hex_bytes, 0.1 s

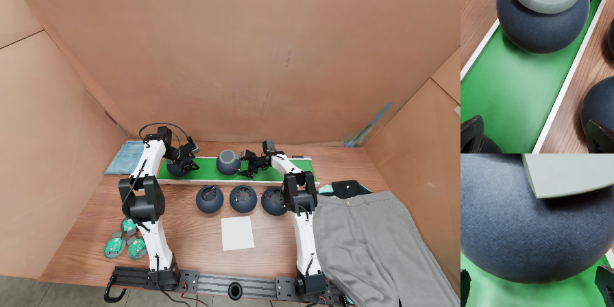R 53 774 562, -86 49 15, 13 -8 99, 94. L -178 670 513, 61 76 22, 39 -5 -92, 75. Camera 850, -1 76 65, 100 1 0

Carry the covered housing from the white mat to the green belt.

8217EC84581A8157F300077B81C78584C7C1747365
